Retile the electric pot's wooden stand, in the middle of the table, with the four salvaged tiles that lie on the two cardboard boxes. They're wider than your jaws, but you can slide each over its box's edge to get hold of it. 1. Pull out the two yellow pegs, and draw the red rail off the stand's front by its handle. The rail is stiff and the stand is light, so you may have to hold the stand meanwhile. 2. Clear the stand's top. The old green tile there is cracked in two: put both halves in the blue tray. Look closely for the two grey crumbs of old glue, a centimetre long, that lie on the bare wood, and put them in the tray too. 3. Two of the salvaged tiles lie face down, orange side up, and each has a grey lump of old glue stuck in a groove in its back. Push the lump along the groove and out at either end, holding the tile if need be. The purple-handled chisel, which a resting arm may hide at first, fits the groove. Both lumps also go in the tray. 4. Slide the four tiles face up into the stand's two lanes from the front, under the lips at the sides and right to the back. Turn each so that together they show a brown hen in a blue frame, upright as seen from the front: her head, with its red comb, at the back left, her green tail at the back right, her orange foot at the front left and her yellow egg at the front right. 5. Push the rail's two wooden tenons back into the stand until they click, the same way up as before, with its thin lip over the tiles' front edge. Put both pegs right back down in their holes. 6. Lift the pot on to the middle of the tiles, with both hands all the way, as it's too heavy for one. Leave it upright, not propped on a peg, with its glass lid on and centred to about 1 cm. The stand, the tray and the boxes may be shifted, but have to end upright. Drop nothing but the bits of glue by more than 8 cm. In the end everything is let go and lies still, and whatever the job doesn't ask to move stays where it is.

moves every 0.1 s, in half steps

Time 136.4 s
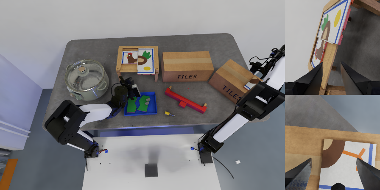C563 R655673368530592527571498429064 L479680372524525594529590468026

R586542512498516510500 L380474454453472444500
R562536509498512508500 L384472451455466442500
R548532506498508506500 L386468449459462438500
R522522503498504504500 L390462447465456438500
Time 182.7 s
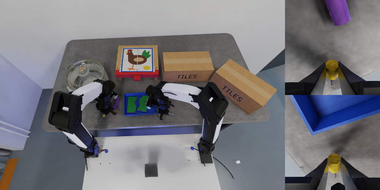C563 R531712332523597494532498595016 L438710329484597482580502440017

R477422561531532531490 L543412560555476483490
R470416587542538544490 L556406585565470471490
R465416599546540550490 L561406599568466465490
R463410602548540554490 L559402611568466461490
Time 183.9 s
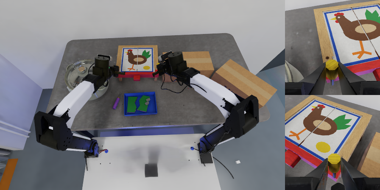C563 R516665386456555571586503550016 L456666385514557581598501482017

R494476586537510516490 L500450596549486490490
R498508554524506507490 L497488562530490493490
R499528530514504501490 L496510534518494495490
R501518514506502500490 L497502516510496496490
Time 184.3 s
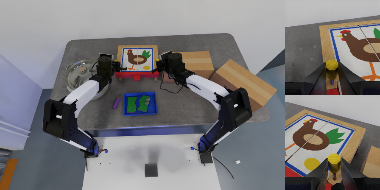C563 R515669394456545577587502549016 L456670394511547588599502486017

R502500510506502500490 L498482510510498496490
R500488508506502500490 L498470510510498496490
R500492506 L500474508508498496490
R502494506 L500474508508498496490
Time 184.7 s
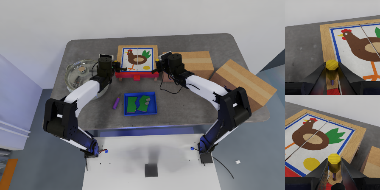C563 R515669395455544578587501549016 L456670395511546588599501487017

R502494506 L500474508508498496490
R502494506 L500478506508500498490
R502496504 L500484504
R500496502 L500490502
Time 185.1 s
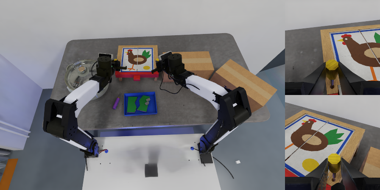C563 R515668395456544578587501549016 L456667395511543589599501487017

R500496502 L500496500
hold
hold
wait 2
R500508500498502504490 L500510502
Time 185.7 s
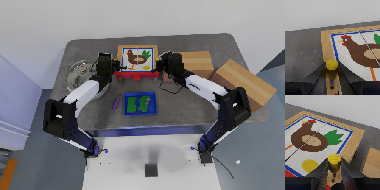C563 R515668395456543579588501548016 L456667396511542590599501487017

R500518502496502506490 L500518502504500500490
R500524500496502506490 L500524500
R500526496 L500526500
R500520498 L500522500
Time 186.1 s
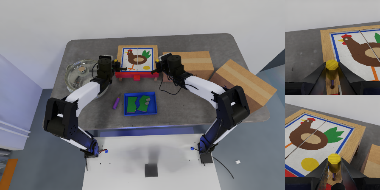C563 R515671396456543579588503547016 L456669396511540591599501487017

R498518498 L500524500
R498524496 L500526500
R500528496 L500530500
R500528496 L500532500
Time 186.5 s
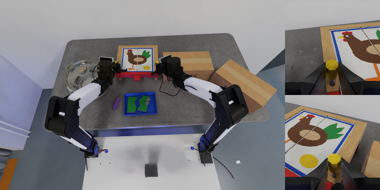C563 R515675396456543579588503547016 L456673396511540591599501488017

R500524498 L500530500
R500520498 L500526498
R498518498 L500522500
R498520496 L500524500
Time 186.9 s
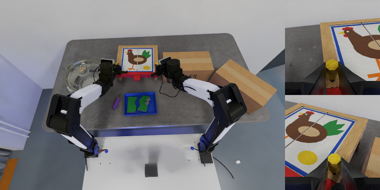C563 R515678396456543579588503547016 L456676396511540591599501488017

R500522496 L500524500
R500520498 L500522500
R500512498 L500516498
R498508496 L500512498
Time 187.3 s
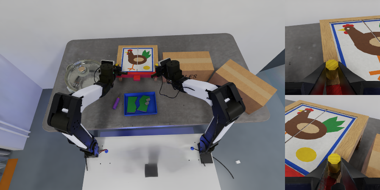C563 R515680396456543579588503547016 L456678396511540591599501488017

R498506496 L500510498
R500506496 L502510498
R500506496 L500510498
R500506496 L500510498
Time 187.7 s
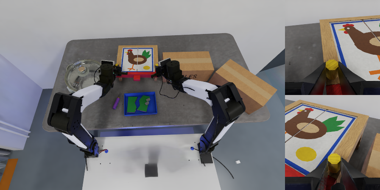C563 R515681396456543579588503547016 L456679396511540591599501488017

R500504498 L500508500
L502504500
hold
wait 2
R500502498500498500519 L500500500498500500519
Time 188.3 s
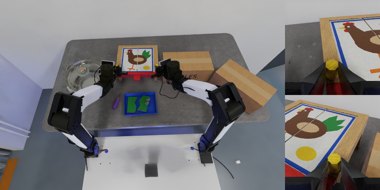C563 R515681396456543579588504547018 L456680396511541591599501488018

R500502498500500500519 L500500500498500500519
R500500500500500498515 L500500500500500500515
hold
hold
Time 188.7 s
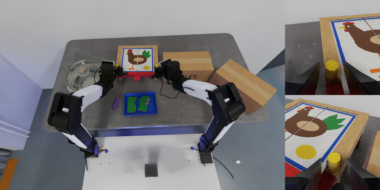C563 R515681395456544578588504547034 L456680396511541590599501488035

hold
hold
R509490484 L497492478498500502500
R517480469498500498500 L496484456494502502500
R518460459504496496505 L492470448496506506505
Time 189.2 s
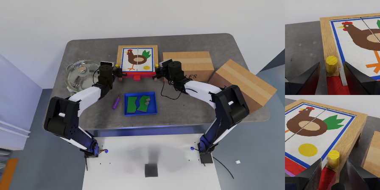C563 R517678392456544578588503548035 L455677391511542590599502487036

R514448457512492493505 L488466447496510510505
R468460454527474483500 L453458478497512514500
R424474454539456474500 L416450506499512518500
R392488453550446468500 L393446521502508510500
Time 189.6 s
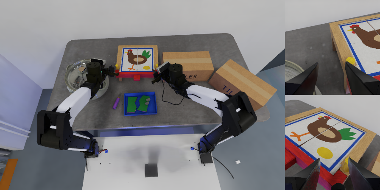C563 R509671384446535576577483562039 L443667389512543589598509482039

R380492454553444470500 L391444523502508500500
R376502454557446471493 L387456521501504486495
R374508456561448473494 L383468519499500476495
R380510456565452473494 L379484512498496464495
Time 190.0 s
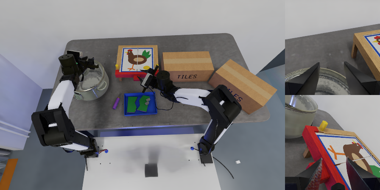C563 R486674376427523564546447572033 L418659394515540591599500484035

R386514457567454473500 L377492510498494456500
R398518457571460473500 L378508502498492448500
R406524458573464473500 L380518496499490442500
R412526458573468477500 L384534489497488434500
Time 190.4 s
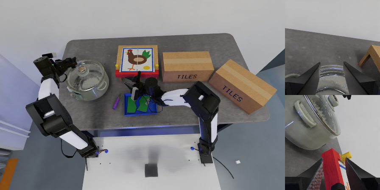C563 R466680368415513550517415549031 L393662394520535591594467492033

R416524460573470479500 L389544485495488430500
R424526462569474483500 L409562478490490423500
R431528467563478489500 L427572475488490419500
R445528473548484492500 L457570478488494423500
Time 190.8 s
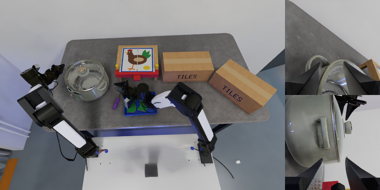C563 R452685363408503539502401512031 L375675390527531591568427504033

R459524478534488496500 L473564481487496429500
R479512487518492499500 L489550485489498445500
R492506492508496500500 L493542488490498459500
R498502496 L498522494495500478500
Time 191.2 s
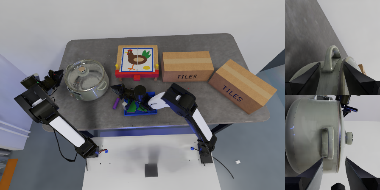C563 R448687361406499535501400500031 L372684387534527590542410512033

R498504496 L502508498498500490500
R498506496
R498508496
R498506498
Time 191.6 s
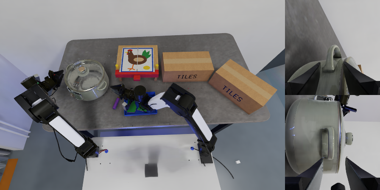C563 R448687361406499535501400500031 L372684387534527590539409512033

hold
hold
hold
R486500503 L505506512
R474502509 L509508524
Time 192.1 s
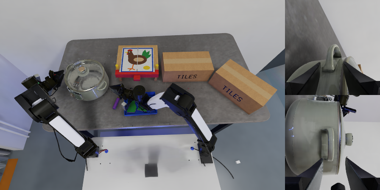C563 R447687361406499535501400500031 L372684388534526590539409512033

R478506507 L507508524
R482508507 L501504522
R482504509 L499502520
R482504509 L503504520
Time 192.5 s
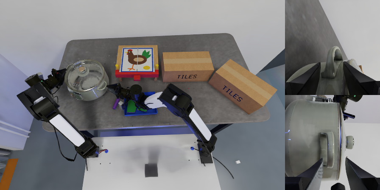C563 R442687362406498534502400500031 L374686392535526590538408512033

R488506505 L501502516
R490508506 L499502514
R490506508 L499504516
R488504509 L501504518
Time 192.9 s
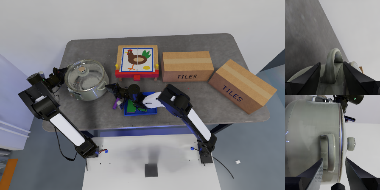C563 R439687363406499534501400500031 L375687394535526590539409512033

R488504509 L501504516
R492506506 L500502510
R498506504 L498502506
R500506502498502498469 L498502504500500500468
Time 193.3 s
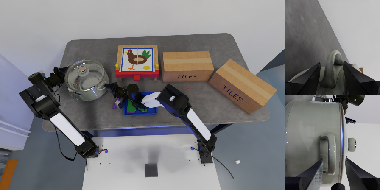C563 R438688363406499534501400500031 L375687396535526590539409512033

R502504504498502498469 L498502504500500502467
R502502504498502498484 L502500502500500500482
R502496504500502500489 L504496502500502500487
R502498502500502500489 L504496502500502500487
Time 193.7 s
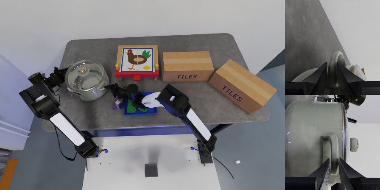C563 R438688363406500534500400501011 L375688396534527590539409513014

R500498502500502500489 L504496502500502500487
L504498502
R502498504 L502496502
hold
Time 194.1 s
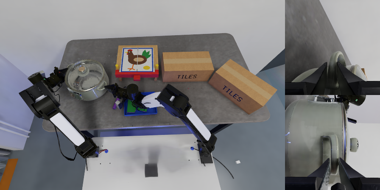C563 R438688363406500534500400501011 L375688396534527590539409513014

hold
hold
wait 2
R502482502 L500482500
R502466502 L502466500
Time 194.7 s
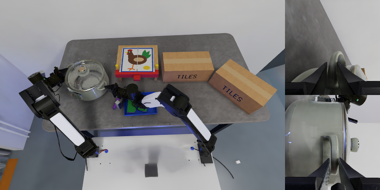C563 R438689363406503534498400502011 L375688396534528590539409514014

R500442500 L502442500
R500418500504500506490 L502418500
R498388498508498510490 L504388500510504502490
R496362494513496515490 L504362502516506507490
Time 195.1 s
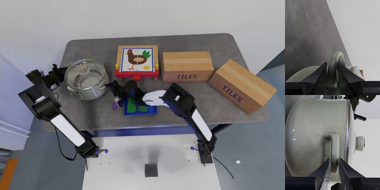C563 R439685364407512536491401510011 L375683395533534588534409523015

R494344494517496517490 L504348504520508509490
R492338494517496519490 L502346502520508509490
R492340492517494519490 L500352500520506509490
R492342490517494519490 L500354496520506509490
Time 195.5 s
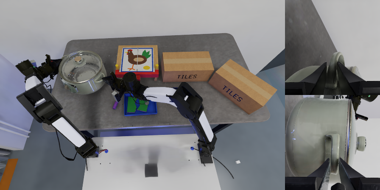C563 R439668365408512537491401510011 L375665396533534588535409522015

R498340490517494519490 L506354496520506509490
R502338490517494519490 L512352499520508509490
R520346495517496519490 L532360507520508509490
R538356502517496519490 L549370516520510509490
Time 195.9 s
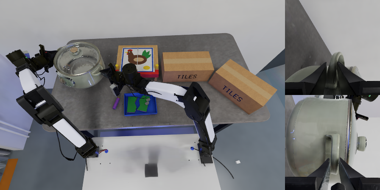C563 R440655365408512537491401510011 L377652397534533588535409521015

R554380508517498519490 L565396525518510509490
R560400511517498521490 L571416527518510509490
R544414506519496521490 L553428518520508509490
R542420504521496521490 L553434518522508509490
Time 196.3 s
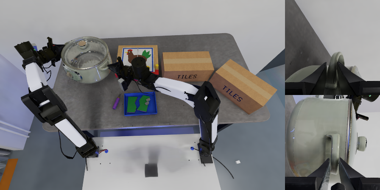C563 R452649370409513539491401512011 L389647403537535586535409522015

R552422506521498519490 L563434521524508509490
R544420504521498519490 L555434521524508509490
R546420506523496519490 L555432523524508509490
R550422508525498521490 L563432525526510509490
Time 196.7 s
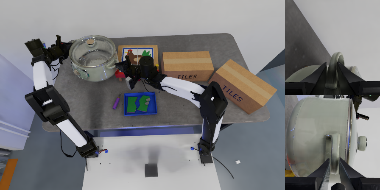C563 R461650373410513542491401512011 L399647407538535585536409521015

R542422504523496519490 L555434523524508509490
R548428508521496519490 L557444527522506507490
R556434511521498517490 L565454527520508507490
R542434504521498517490 L553452522520508507490
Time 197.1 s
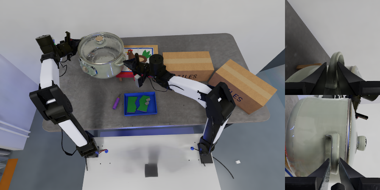C563 R472649377411511544493401511011 L410646412540534585537409519015

R544434506521496515490 L553452526520508505490
R550434508521498515490 L565452529520510505490
R542436504521496515490 L553450526520508505490
R544436506523496515490 L555450529522506505490
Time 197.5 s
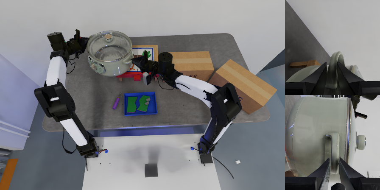C563 R481649380412511546494401512011 L420647417542535584538409518015

R548438508523498515490 L565450531522508505490
R538436504523496513490 L551448528522506505490
R542438506523496513490 L557450531522506503490
R548438508526496511490 L565448533522510503490
